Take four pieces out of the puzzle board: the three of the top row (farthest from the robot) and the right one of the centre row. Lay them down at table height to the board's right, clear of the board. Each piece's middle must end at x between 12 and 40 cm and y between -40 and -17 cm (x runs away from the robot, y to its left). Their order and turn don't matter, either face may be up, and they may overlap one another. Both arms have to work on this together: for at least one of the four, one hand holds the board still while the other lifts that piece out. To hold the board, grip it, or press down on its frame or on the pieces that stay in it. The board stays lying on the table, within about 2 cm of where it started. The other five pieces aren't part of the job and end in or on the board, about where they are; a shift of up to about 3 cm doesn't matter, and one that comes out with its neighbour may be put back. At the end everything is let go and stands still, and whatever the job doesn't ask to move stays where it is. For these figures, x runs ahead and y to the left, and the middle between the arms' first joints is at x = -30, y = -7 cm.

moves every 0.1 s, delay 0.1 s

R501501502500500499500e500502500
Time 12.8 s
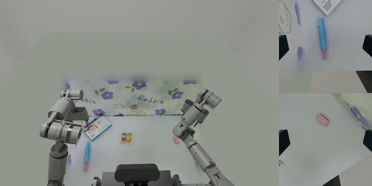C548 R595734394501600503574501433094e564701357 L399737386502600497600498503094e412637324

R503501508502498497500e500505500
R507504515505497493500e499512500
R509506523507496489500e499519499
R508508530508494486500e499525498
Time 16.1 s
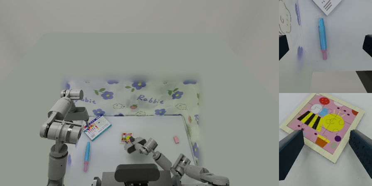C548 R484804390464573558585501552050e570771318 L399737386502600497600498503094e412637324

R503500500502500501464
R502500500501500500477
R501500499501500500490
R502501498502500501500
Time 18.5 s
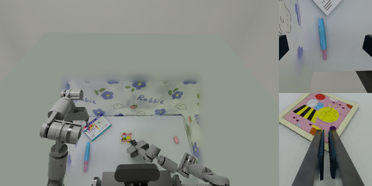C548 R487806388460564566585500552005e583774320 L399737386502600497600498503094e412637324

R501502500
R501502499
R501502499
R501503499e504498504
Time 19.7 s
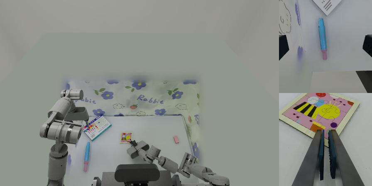C548 R487807388459563566585500552005e585774320 L399737386502600497600498503094e412637324

R500500500
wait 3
R501502499
hold
hold
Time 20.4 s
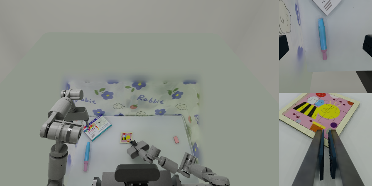C548 R487807388459563566585500552005e585774320 L399737386502600497600498503094e412637324

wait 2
L502504502500503500500e499502503
L510517508499511500500e497509512
L521534516498521499500e495519524
L533550520497531497500e493529534
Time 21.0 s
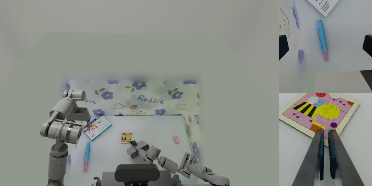C548 R487807388459563566585500552005e585774320 L402741388502600497600498491094e411640328

L546562522498538494500e491539540
L561571521500542490500e490548542
L574575517502543486500e490557542
L584573512504542482500e490564539
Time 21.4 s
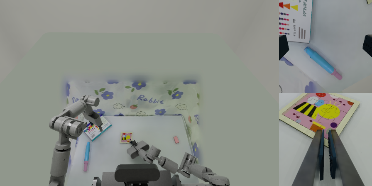C548 R487807388459563566585500552005e585774320 L424768399510599494577489438094e407657343

L590567507506540479500e490570534
L591557503509535477500e491572527
L585545502511528476500e492569518
L575534503511522477500e494565511
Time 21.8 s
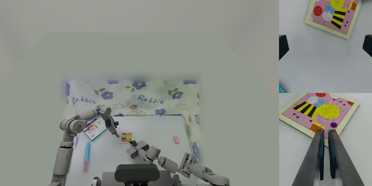C548 R487807388459563566585500552005e585774320 L462793403536593494526484405094e403685356

L561525503511516480500e495559506
L547518504510511484500e495549502
L531512505508506488500e497536499
L517507503504503493500e498521499
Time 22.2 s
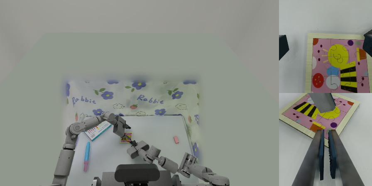C548 R487807388459563566585500552005e585774320 L486803406558581498500497400094e401707359

L506502501e500508499
hold
hold
hold
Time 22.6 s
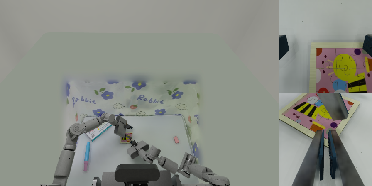C548 R487807388459563566585500552005e585774320 L489804407562579499499500400094e401711359

hold
L500501500500500500460
L500502500500500500460
L499503500500500500460
L500503499500500500467
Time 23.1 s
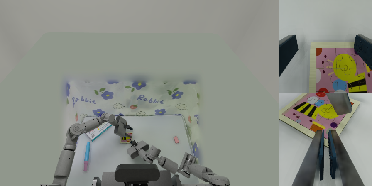C548 R487807388459563566585500552005e585774320 L489804407562579499498500400064e401711359

L500503499500500500480e503495500
L500502500500500500492e504494500
L500502500
L500502500
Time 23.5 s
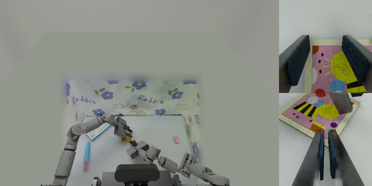C548 R487807388459563566585500552005e585774320 L488806406562579498498499400039e402711359

L500503499
L500503500
L500503500
L500502500
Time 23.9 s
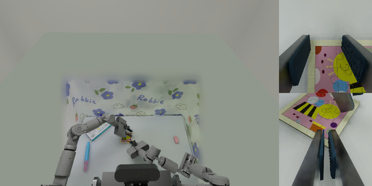C548 R487807388459563566585500552005e585774320 L488806407562579499499500400039e402711359

L500502499
L499502499
L500502499
L500502500
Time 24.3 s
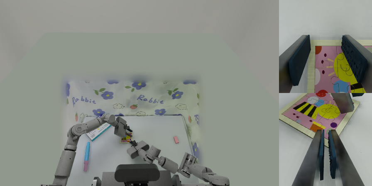C548 R487807388459563566585500552005e585774320 L488806407562579499499500400039e402712359

L500502500
L500502499
L499502499
L499502499
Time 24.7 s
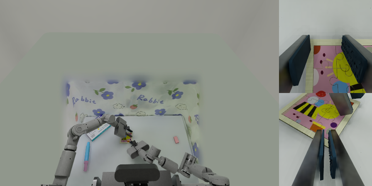C548 R487807388459563566585500552005e585774320 L489807406562579499499500400039e402712359

L500502499
L500502499
L500502500
L500502500
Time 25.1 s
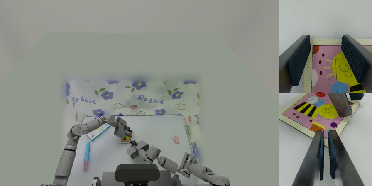C548 R487807388459563566585500552005e585774320 L489808406562579499499500400039e402712359

L500502499
L500500500
L500500500
L500500499
hold
hold
hold
L499501500
L499502500
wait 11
L500501500499500500500
hold
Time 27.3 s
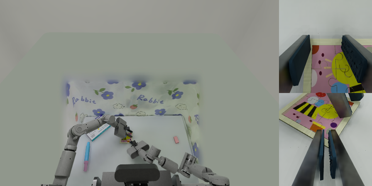C548 R487807388459563566585500552005e585774320 L489808406562578499499499400039e402713359

hold
hold
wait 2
L499501500500500500495
L499502499500500500495
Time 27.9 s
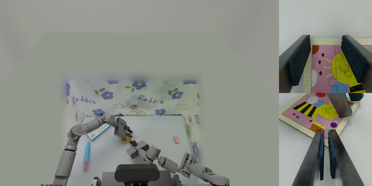C548 R487807388459563566585500552005e585774320 L489808406562578498499499400038e402713359

L499503498500500500493
L499503498500500500493
L499502499500500501493
L499502499500500501493
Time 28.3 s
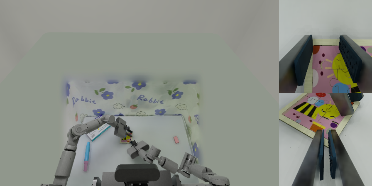C548 R487807388459563566585500552005e585774320 L489808406563578499500499400032e401713359

L499502499500501500493
L499501500500501500494
L499502499
L499502498
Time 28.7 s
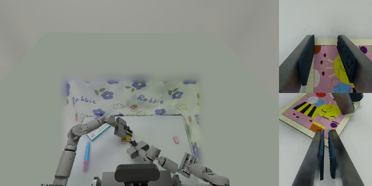C548 R487807388459563566585500552005e585774320 L489808407563578499500500400028e402713359

L498501498
L499501499499500500507
L499502499
L499502499
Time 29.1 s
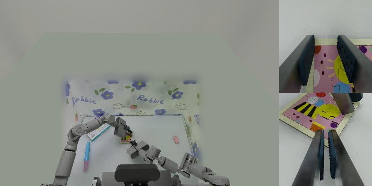C548 R487807388459563566585500552005e585774320 L489808407563578499499499400027e402714359

L499502499
L499498500
L500495500
L500494501
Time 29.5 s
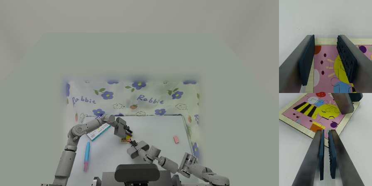C548 R487807388459563566585500552005e585774320 L488808406563578498499499400027e402714359

L501492503
L502495501
L503499500
L503500499
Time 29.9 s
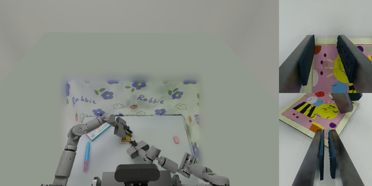C548 R487807388459563566585500552005e585774320 L488807406562579497498498400027e402713359

L503500499
L503500500
L503500499
L503500499
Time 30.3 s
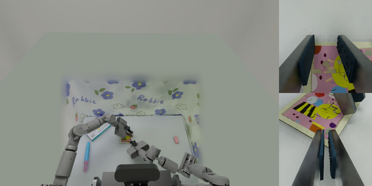C548 R487807388459563566585500552005e585774320 L489807406562579497498498400027e403713359

L502500500
L501501500
L501502500
L501502500
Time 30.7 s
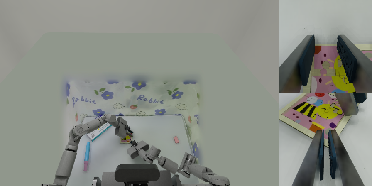C548 R487807388459563566585500552005e585774320 L490807406562579497498498400027e404713359

L501501500
L501502500
L501502500
L501502499
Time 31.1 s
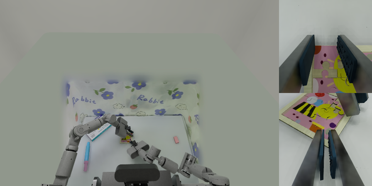C548 R487807388459563566585500552005e585774320 L491807406562578498499498400027e404713359

hold
hold
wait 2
L500500500500500500514
L500500500500500500506
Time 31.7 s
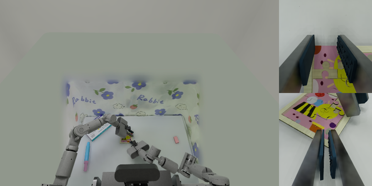C548 R487807388459563566585500552004e585774320 L491808406562578498499498400030e404714359

hold
hold
hold
hold
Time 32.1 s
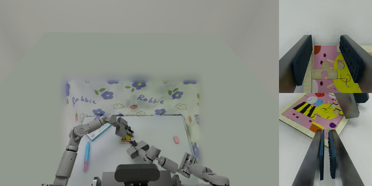C548 R487807388459563566585500552004e585774320 L491808406562578498499498400034e404714358

hold
L499502500
L498504499
L498503499
L499502500
L499502500500500500489
L499501500500500501489
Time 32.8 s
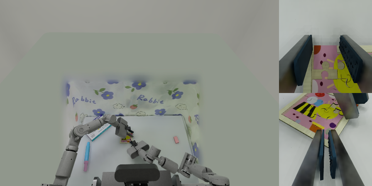C548 R487807388459563566585500552004e585774320 L491808406563578498498499400031e404714358

L499501500500500501494
L499501499500500500495
L499501499500500500495
L499501499500500500495
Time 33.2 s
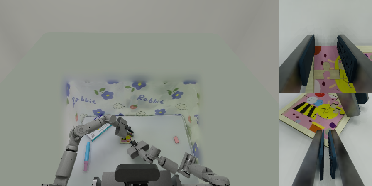C548 R487807388459563566585500552004e585774320 L491808407562578499499499400027e404714358

L501498501500500500505
L502494504
L501491503
L500490501
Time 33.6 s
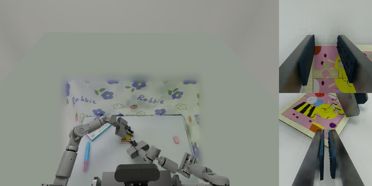C548 R487807388459563566585500552004e585774320 L491808406562578498498499400027e404713359

L500482501
L500474500
L500482501
L500495501
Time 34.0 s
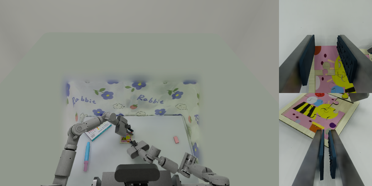C548 R487807388459563566585500552004e585774320 L491800407562579498498499400027e403708359

hold
hold
R499498501
R498495501
R499490490
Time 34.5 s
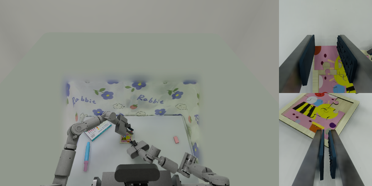C548 R487807388459563566585500552004e585774320 L491799407562579498498499400027e403707359

R499485478
R499491485
R500498496
hold
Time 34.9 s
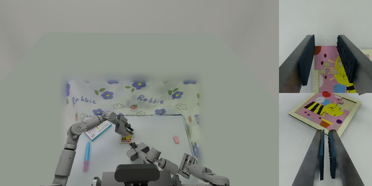C548 R487804382459564566585500553004e584774319 L491799407562579498498499400027e403707359

hold
R506499507500502499500e500499502
R526498527500510496500e499496506
R554496549500519493500e497492512
R580491562500527491500e497489518
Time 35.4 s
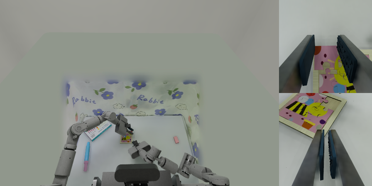C548 R495805390469566569590497543004e583773321 L491799407562579498498499400027e403707359

R601485564499534490500e496485522
R614479554497539490500e494481525
R618475536495542492500e494478527
R613473516494543494500e494477526
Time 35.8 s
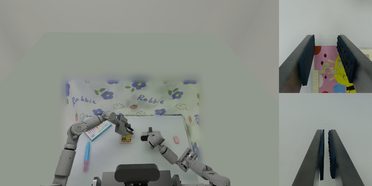C548 R539798415517569570598483493004e581767330 L491799407562579498498499400027e403707359

R601473498493541497500e495477524
R582475484493537499500e496478521
R561479478493531500500e497481518
R541484479495524501500e498485513
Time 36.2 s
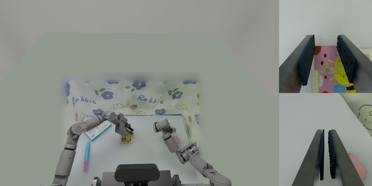C548 R578788414554574541578475443004e579758339 L491799407562579498498499400027e403707359

R522491486497514501500e499491508
R507497494499505500500e500497503
R501499499
hold
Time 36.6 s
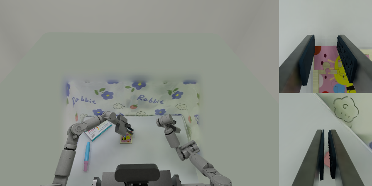C548 R587785409559575528567473431004e579755342 L491799407562579498498499400027e403707359

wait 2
L512489496500500499500
L524478491500499497500
L529474490500499496500
L529475491501499496500
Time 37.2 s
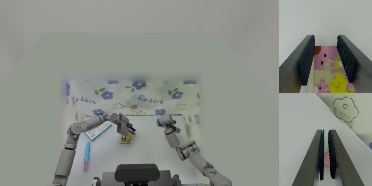C548 R587785409559575528567473431004e579755342 L497794405564577498500498400027e404704359

L517485495
L504495499
hold
hold
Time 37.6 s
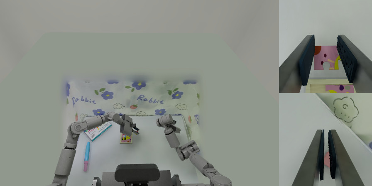C548 R587785409559575528567473431004e579755342 L504789403566575499500499400027e407701359

hold
L509505498500501499500e506509500
L534517492501501497500e518529498
L561529482502501494500e532550494
L577534472501500490500e540563486
L578531468500498489500e541564479
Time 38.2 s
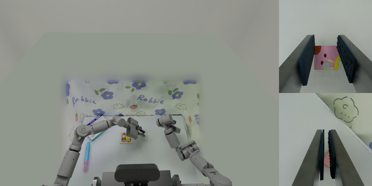C548 R587785409559575528567473431004e579755342 L521796399571570501499502400027e415713357

L565525469498497491500e536554476
L541515479498497494500e524534482
L516506491e509513492
L503502498
